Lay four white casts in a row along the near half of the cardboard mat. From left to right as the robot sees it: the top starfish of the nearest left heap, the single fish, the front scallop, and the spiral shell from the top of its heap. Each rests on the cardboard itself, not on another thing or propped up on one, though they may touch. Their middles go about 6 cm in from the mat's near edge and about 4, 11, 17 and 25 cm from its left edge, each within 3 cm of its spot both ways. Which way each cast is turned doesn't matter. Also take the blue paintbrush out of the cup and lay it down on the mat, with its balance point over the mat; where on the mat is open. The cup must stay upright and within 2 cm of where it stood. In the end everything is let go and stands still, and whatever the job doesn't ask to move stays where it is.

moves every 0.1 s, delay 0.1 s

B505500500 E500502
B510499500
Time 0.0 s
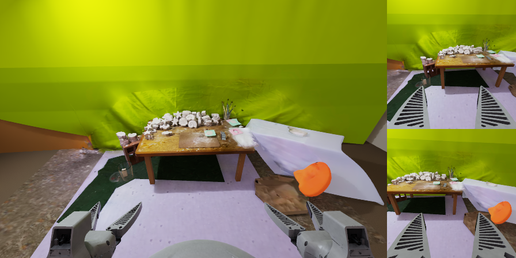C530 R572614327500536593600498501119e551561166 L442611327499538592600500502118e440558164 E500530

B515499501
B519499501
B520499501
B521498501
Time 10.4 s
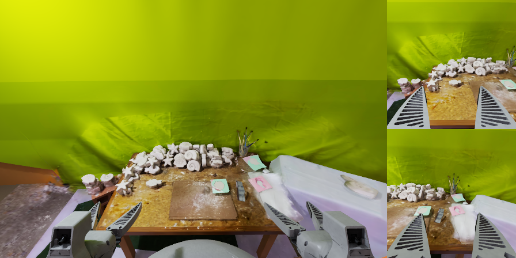C530 R573615330500536593600498501119e552562169 L443612330499538592600500502118e441561168 E500530

hold
L493507510498501499469
L486514521495501498469
L484514529495501497486
L485511531496502497500
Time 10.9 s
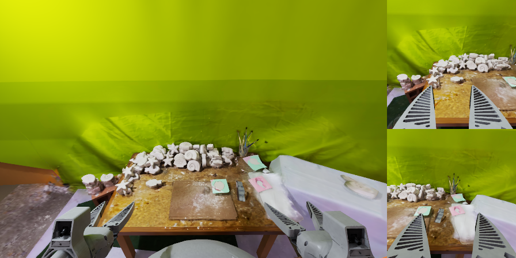C530 R573615330500536593600498501119e552562169 L438618336500544590600497501085e439571174 E500530

L485512531496502497500
L491507522497501498500
L490507522497501498500
L486513525496502497500e478528538
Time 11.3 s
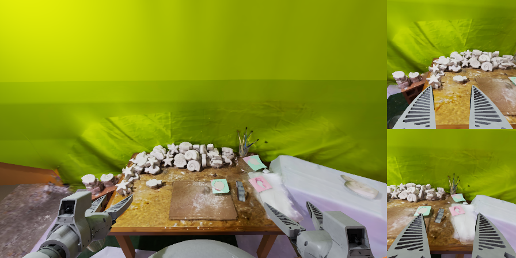C530 R573615330500536593600498501119e552562169 L433623345504550587600494499085e433586187 E500530

L483515530495502497500e473528545
L489508521497501498500
L489507521497501498500
L486514524495502497500
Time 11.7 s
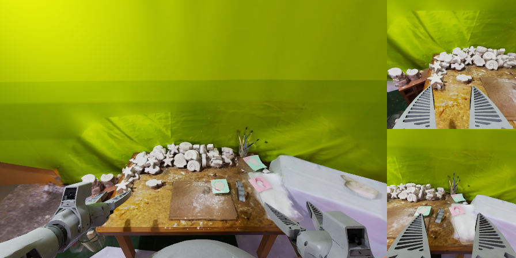C530 R573615330500536593600498501119e552562169 L427629353507555583599490498085e425595202 E500530

L482515530495502498500
L488508522497501499500
L488508521497501498500
L485513523496501497500e476498530
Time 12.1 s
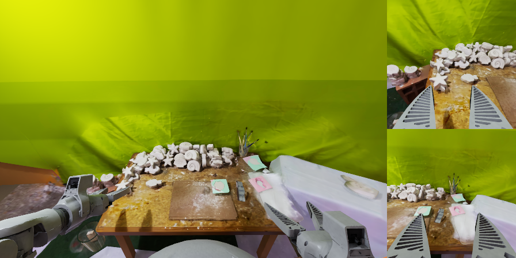C530 R573615330500536593600498501119e552562169 L422635362511560579599487497085e418598215 E500530

L482514525496501498500e473495531
L484510519
L490509516
L493508514499501499500
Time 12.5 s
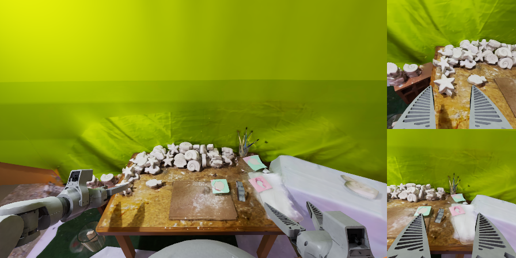C530 R573615330500536593600498501119e552562169 L417640370512563577599484497085e411598224 E500530

L492507512
L494506510
L495505508e490494504
L496504507e490493502
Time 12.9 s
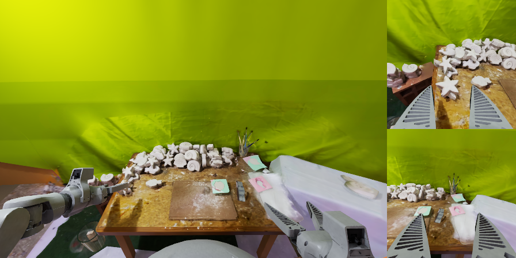C530 R573615330500536593600498501119e552562169 L414643374513563576599483496085e409597228 E500530

L496504505
L498505503
L498503504
L498502504
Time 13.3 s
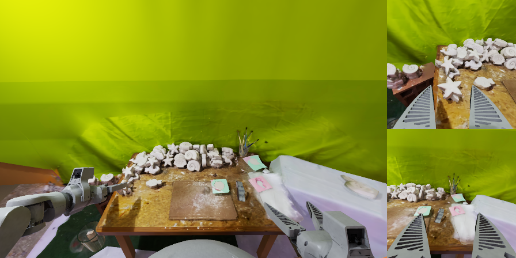C530 R573615330500536593600498501119e552562169 L413644376513564576599484497085e406595229 E500530

L498502504
L499502503e493494501
L499501502e493495500
L499502500
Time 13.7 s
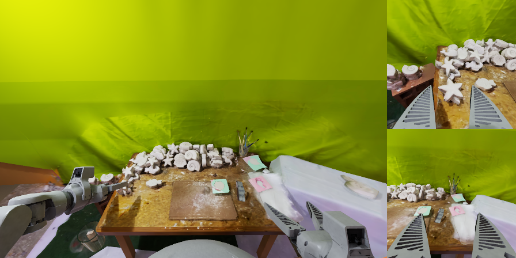C530 R573615330500536593600498501119e552562169 L412644377513563576599484496085e405595230 E500530

hold
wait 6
L501510506
L501519513
L499517517
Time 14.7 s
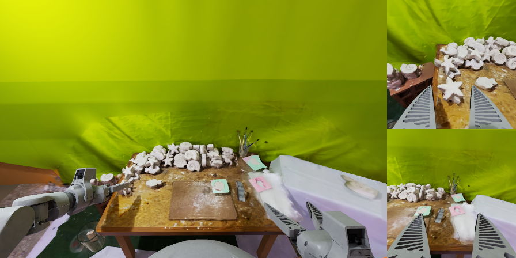C530 R573615330500536593600498501119e552562169 L413650379514564576599484496085e405594231 E500530

L500510517
L500505514
L499503511
L499501507
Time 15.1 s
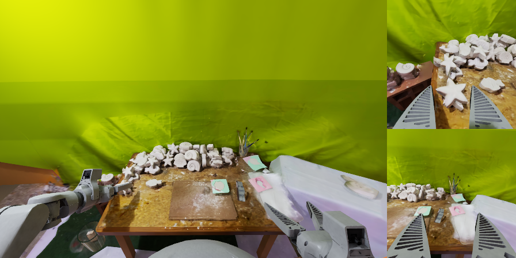C530 R573615330500536593600498501119e552562169 L414654384513564576599483496085e405595235 E500530

L499499505
L499499503500500501495
L499499502500500501495
L499499501500500500492
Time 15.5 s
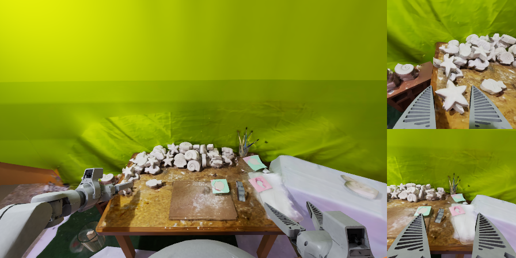C530 R573615330500536593600498501119e552562169 L414654385513564576599484496081e405595236 E500530

L498499501500500500492
L498499501500500500492
L499499500500500500492
L499499500500500500492
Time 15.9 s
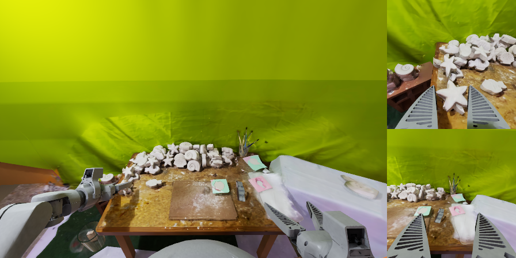C530 R573615330500536593600498501119e552562169 L414654385513564576599484496073e405595237 E500530

L499499500500500500495
L499499500500500500495
L499495501500500500506
L500492501
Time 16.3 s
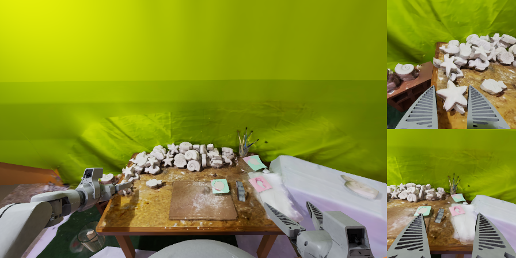C530 R573615330500536593600498501119e552562169 L413654385513564575599484496073e405595237 E500530

L501486501
L501483501
L501479501
L502476501
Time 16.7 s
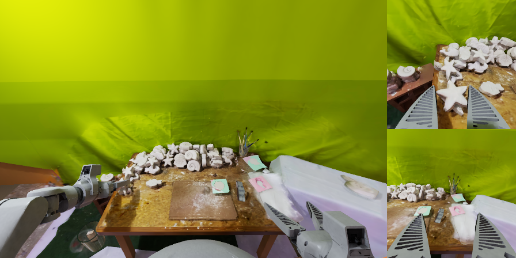C530 R573615330500536593600498501119e552562169 L413648385513564575599484497073e404595237 E500530

L502484501
L502493501e495496500
L501498500e496496498
hold
